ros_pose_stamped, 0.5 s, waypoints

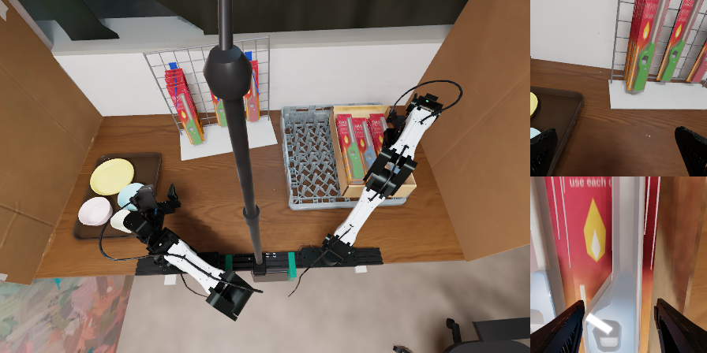R 374 -524 183, 17 -2 -98, -4 -100 1, 54. L 223 337 200, 99 6 -13, 7 -99 12, 91. Camera -186 -19 976, 49 -1 -87, -4 -100 -1
right_pose: {position: {x: 0.3741, y: -0.5239, z: 0.1832}, orientation: {x: 0.996, y: -0.021, z: 0.088, w: 0.007}}
right_gripper: {position: 0.0537}
left_pose: {position: {x: 0.2226, y: 0.3371, z: 0.1999}, orientation: {x: 0.750, y: 0.067, z: 0.658, w: 0.021}}
left_gripper: {position: 0.0910}

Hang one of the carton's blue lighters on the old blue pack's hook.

right_pose: {position: {x: 0.3712, y: -0.5205, z: 0.1765}, orientation: {x: 0.996, y: -0.018, z: 0.082, w: -0.001}}
right_gripper: {position: 0.0431}
left_pose: {position: {x: 0.2224, y: 0.3370, z: 0.1991}, orientation: {x: 0.752, y: 0.064, z: 0.656, w: 0.022}}
